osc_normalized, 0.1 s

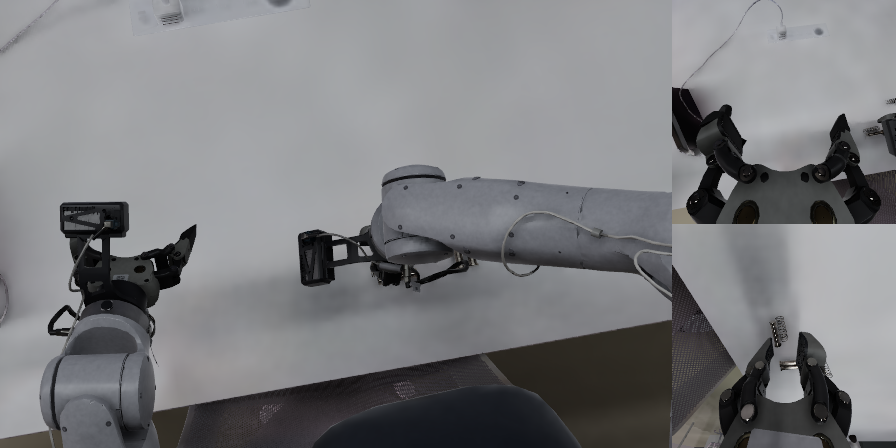R 399 -58 72, 1 13 -99, 100 -9 0, 32. L 456 236 228, 80 -13 -58, -15 -99 2, 121. Camera 185 42 1272, 22 -4 -97, -18 -98 0

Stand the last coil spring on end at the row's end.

[-0.004, 0.019, -0.013, -0.035, 0.003, 0.014, 0.54, 0.000, 0.000, 0.000, 0.000, 0.000, 0.000, -1.00]
